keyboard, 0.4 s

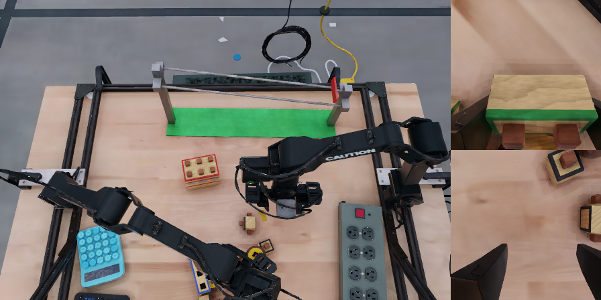R 126 933 254, -1 97 -25, -100 0 3, 55. L 53 1003 40, 29 92 -26, -68 1 -74, 63. Camera 1023, -1 91 41, 100 1 0

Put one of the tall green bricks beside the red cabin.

L> d1 r20 x41
